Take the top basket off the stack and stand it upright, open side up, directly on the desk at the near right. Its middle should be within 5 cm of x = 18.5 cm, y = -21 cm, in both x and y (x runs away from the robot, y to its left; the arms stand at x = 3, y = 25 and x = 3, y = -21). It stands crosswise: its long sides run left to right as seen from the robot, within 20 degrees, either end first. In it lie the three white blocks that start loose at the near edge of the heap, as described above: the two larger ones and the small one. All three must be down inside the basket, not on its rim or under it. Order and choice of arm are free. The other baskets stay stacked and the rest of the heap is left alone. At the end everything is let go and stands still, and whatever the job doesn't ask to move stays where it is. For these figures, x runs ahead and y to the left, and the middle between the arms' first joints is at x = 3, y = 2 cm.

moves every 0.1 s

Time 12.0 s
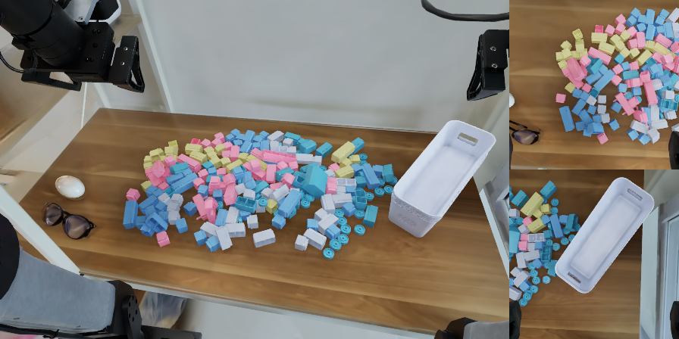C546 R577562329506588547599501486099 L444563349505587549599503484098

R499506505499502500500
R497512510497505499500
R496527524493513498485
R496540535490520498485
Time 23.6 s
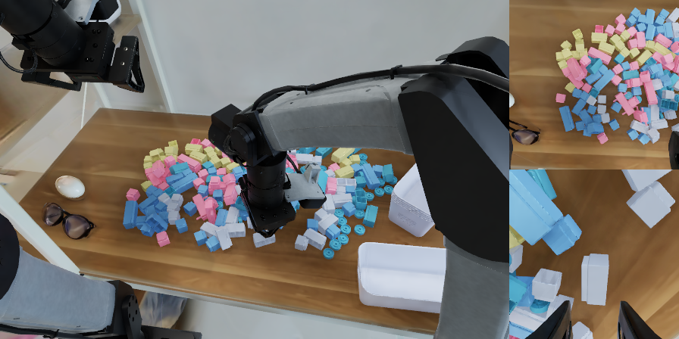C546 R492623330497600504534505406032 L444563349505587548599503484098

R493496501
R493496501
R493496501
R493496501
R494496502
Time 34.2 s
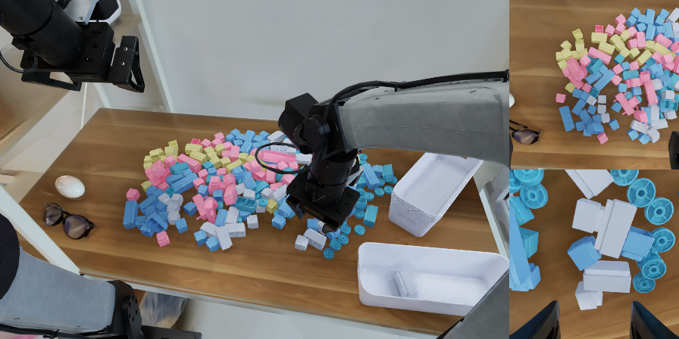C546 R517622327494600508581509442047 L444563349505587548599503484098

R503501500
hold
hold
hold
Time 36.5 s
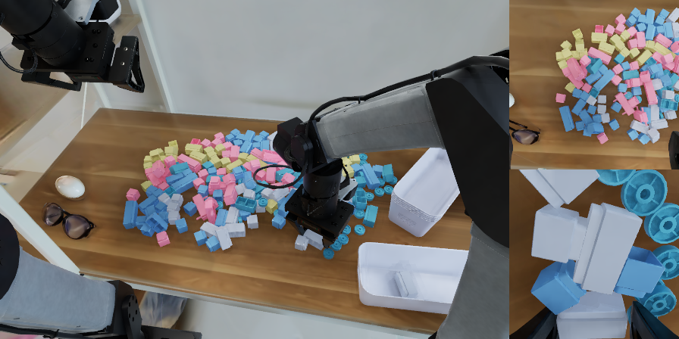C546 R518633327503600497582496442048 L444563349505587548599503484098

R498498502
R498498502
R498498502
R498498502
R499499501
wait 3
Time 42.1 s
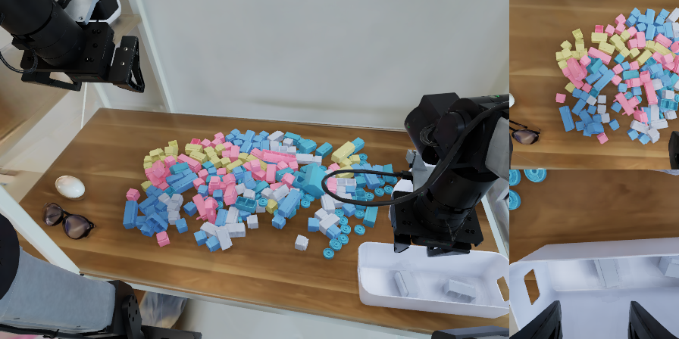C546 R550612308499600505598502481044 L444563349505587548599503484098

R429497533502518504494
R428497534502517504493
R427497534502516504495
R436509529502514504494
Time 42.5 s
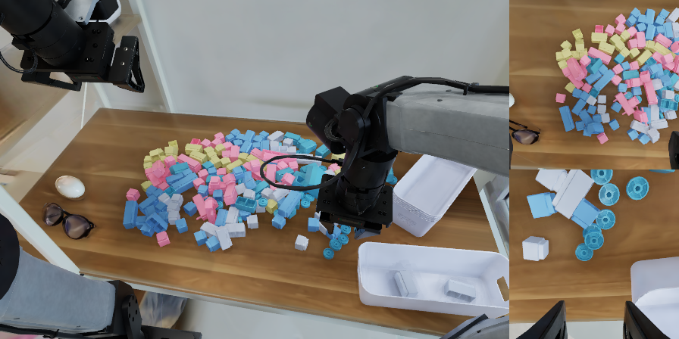C546 R529613316498600505596504473039 L444563349505587548599503484098

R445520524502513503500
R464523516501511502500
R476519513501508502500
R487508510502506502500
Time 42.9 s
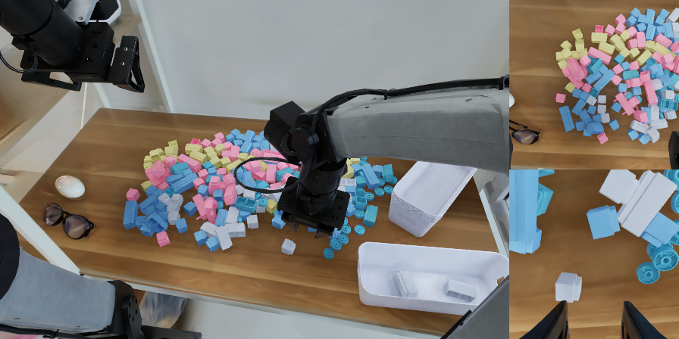C546 R514622323495600507593507464036 L444563349505587548599503484098

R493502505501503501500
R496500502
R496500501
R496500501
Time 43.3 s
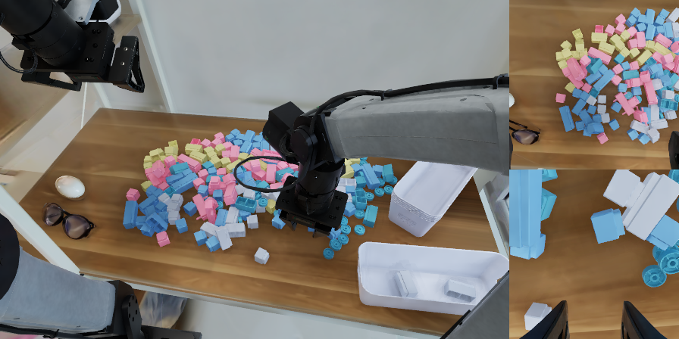C546 R513622324495600508592508463036 L444563349505587548599503484098

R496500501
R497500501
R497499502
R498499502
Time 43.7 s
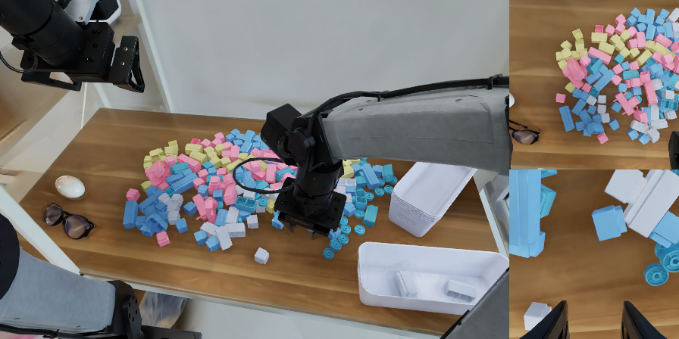C546 R513623323495600507592507462036 L444563349505587548599503484098

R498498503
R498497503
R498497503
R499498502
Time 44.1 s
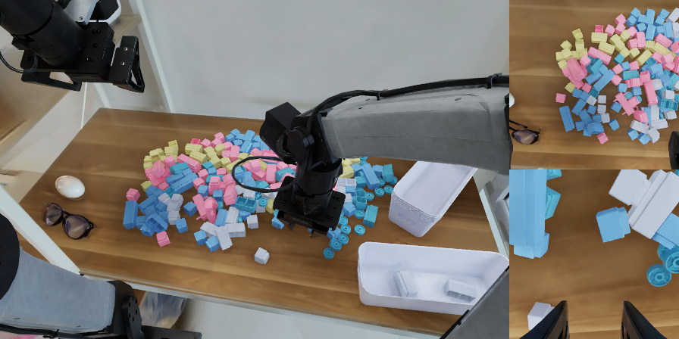C546 R512622324495600508592508462036 L444563349505587548599503484098

hold
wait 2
R495500499
R490501497500501500500
R478502492499502500500
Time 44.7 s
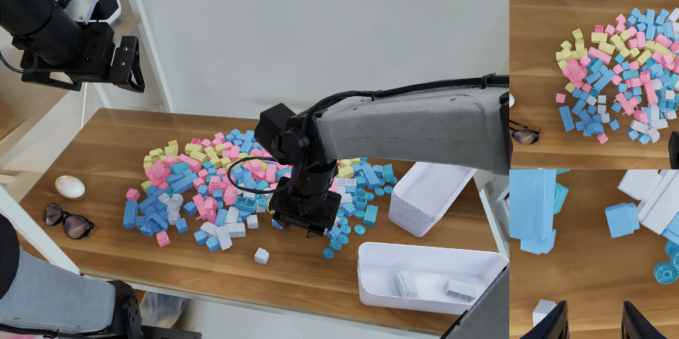C546 R511622323495600508593508463036 L444563349505587548599503484098

R468502488498504500500
R461502486497506500500
R461502485497509500500
R472502488497510500500
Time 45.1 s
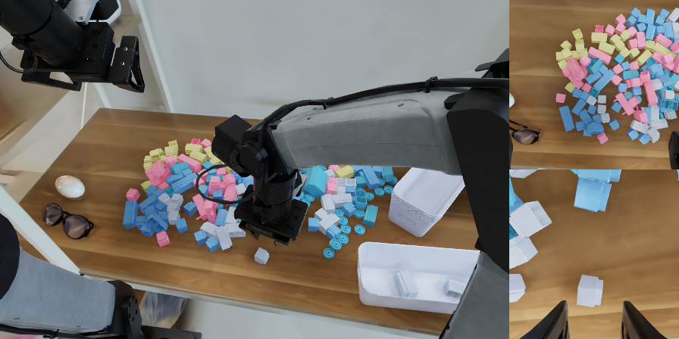C546 R497623320494600507592509462036 L444563349505587548599503484098

R483502490497510500500
R494502495498508500500
R499501496498506499500
R502501497498503499500
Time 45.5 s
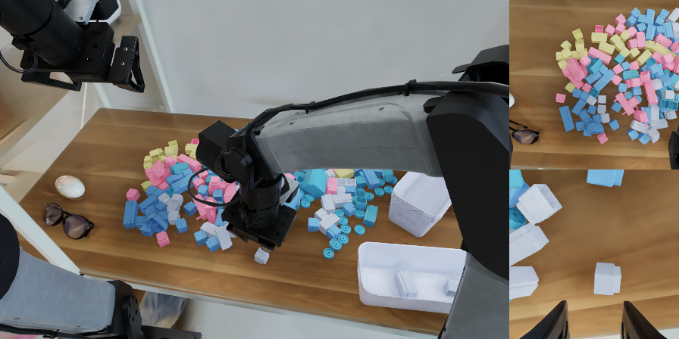C546 R492623318493600506589509455036 L444563349505587548599503484098

R502501498
R503501498
R503501497
R502501498
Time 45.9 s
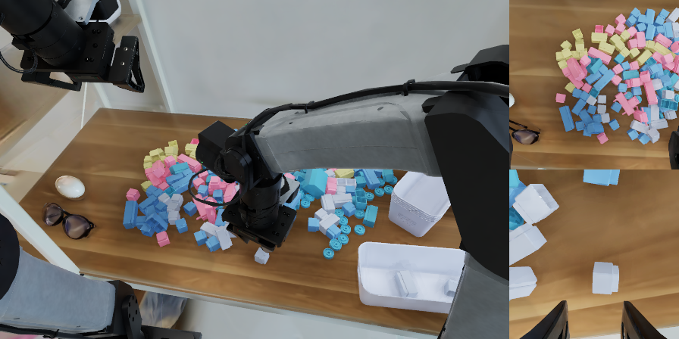C546 R492623318494600506589508454036 L444563349505587548599503484098

R501501499
hold
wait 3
R501506499499501498500
R502513498497501496500
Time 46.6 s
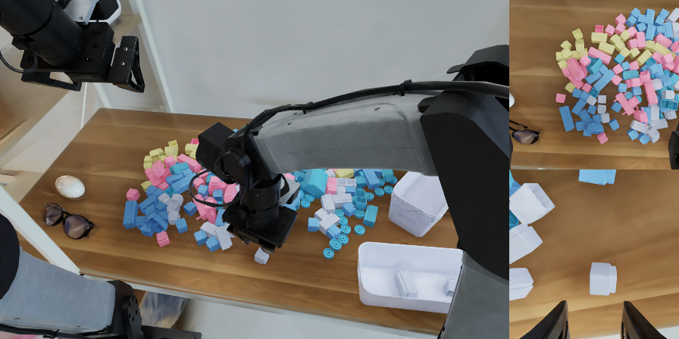C546 R492624318495600505589507454036 L444563349505587548599503484098

R503520498496501495500
R502523498496501495500
R501521499497500496500
R500519500498500497500
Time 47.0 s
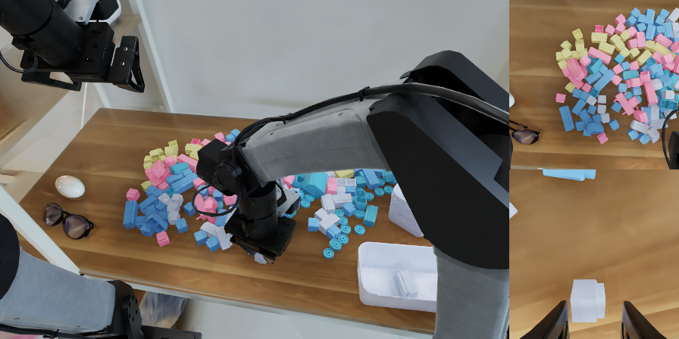C546 R494631317502600499588498453036 L444563349505587548599503484098

R499511501
R498505502
R499502502
R499502502
R499502501
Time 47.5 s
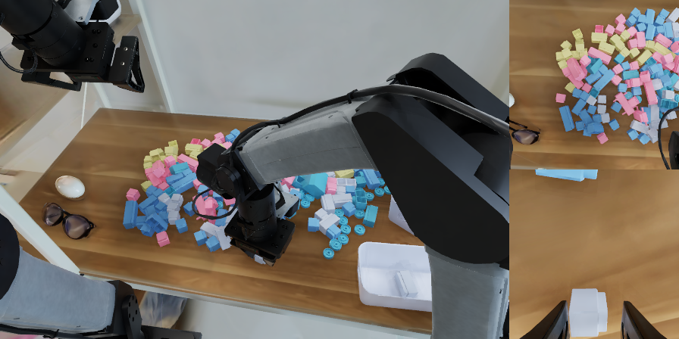C546 R493633317503600498588496453036 L444563349505587548599503484098

R499502501
hold
hold
R501501499
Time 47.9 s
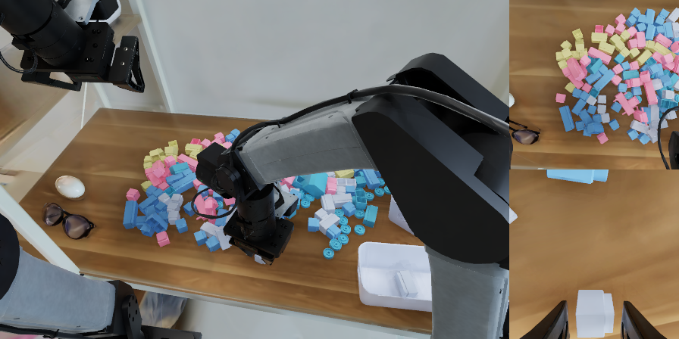C546 R493633318502600499588497453036 L444563349505587548599503484098

R502501499
R502502499
R502501499
R502501499
R502501499
R502501499
R502501499
R502501499
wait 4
R500500500500500500475
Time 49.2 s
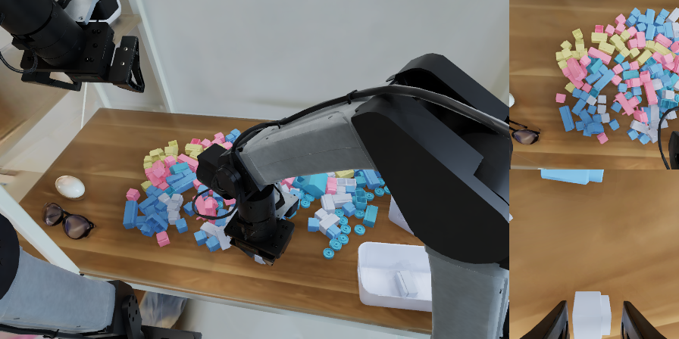C546 R493633317503600499588497453036 L444563349505587548599503484098

R500500499500500500475
R499493500501500502488
R498486501503500503493
R496466502507500508493
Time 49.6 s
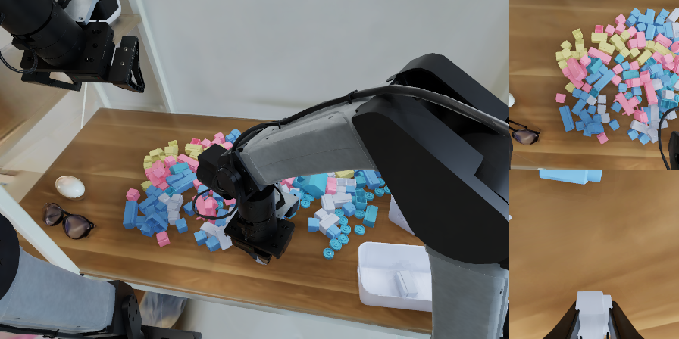C546 R493633317502600499588498453019 L444563349505587548599503484098

R494446504512500514493
R500432505514501517490
R509430502513501516490
R532449494507498509490
